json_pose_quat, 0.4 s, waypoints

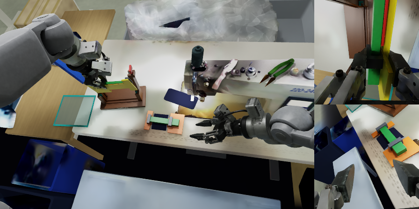R 409 0 144, 11 83 -54, 86 -35 -36, 58. L 549 332 239, 14 -4 -99, -99 -3 -14, 25. Camera 154 -2 870, 44 18 -88, 8 -98 -16
{"right": {"position": [0.409, 0.000, 0.144], "rotation": [0.388, -0.773, -0.416, -0.282], "gripper": 0.058}, "left": {"position": [0.549, 0.332, 0.239], "rotation": [0.035, -0.714, 0.696, -0.067], "gripper": 0.025}}

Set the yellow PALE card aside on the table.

{"right": {"position": [0.419, 0.010, 0.167], "rotation": [0.412, -0.859, -0.252, -0.171]}, "left": {"position": [0.488, 0.214, 0.140], "rotation": [0.054, -0.604, 0.746, -0.275], "gripper": 0.000}}
